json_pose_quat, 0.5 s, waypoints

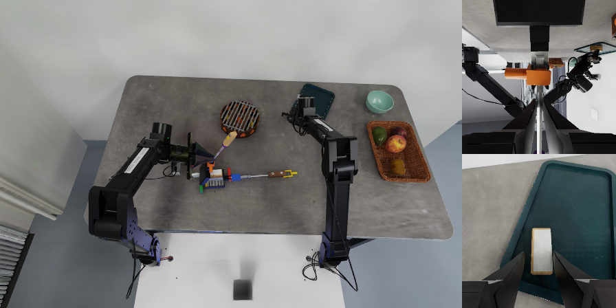R 619 -283 32, 69 -13 -71, -20 -98 -1, 35. L 298 103 196, 7 -93 -36, 100 6 3, 6. Camera -126 47 979, 49 -1 -87, 1 -100 2
{"right": {"position": [0.619, -0.283, 0.032], "rotation": [0.032, 0.919, -0.095, 0.380], "gripper": 0.035}, "left": {"position": [0.298, 0.103, 0.196], "rotation": [0.420, 0.570, 0.595, -0.381], "gripper": 0.006}}

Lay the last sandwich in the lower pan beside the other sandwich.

{"right": {"position": [0.618, -0.284, 0.032], "gripper": 0.026}, "left": {"rotation": [0.420, 0.570, 0.595, -0.380], "gripper": 0.000}}
